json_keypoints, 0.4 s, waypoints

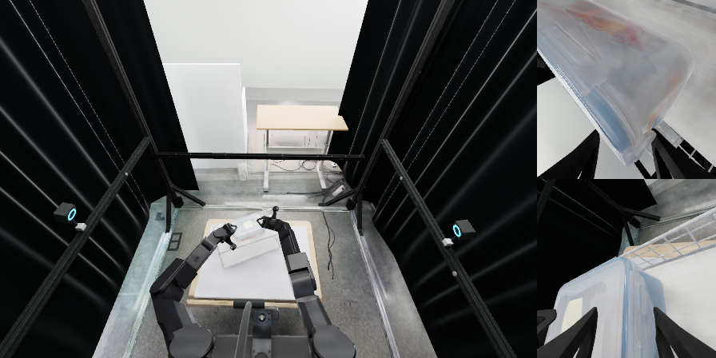R 684 23 284, 51 72 -48, 26 -65 -71, 49. L 627 185 281, 67 -47 -57, -24 60 -77, 47. Camera -80 -1 1412, 71 -1 -71, 0 -100 2
{"right": {"points": [623.4, -63.7, 341.3, 675.1, 45.1, 308.5, 693.1, -0.1, 259.5]}, "left": {"points": [545.7, 240.5, 349.3, 618.7, 204.6, 255.0, 634.5, 164.6, 306.1]}}

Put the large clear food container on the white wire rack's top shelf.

{"right": {"points": [622.2, -64.4, 320.4, 674.0, 42.1, 283.4, 689.7, 0.5, 239.0]}, "left": {"points": [543.8, 238.1, 327.8, 617.3, 200.5, 235.5, 632.2, 164.2, 282.5]}}
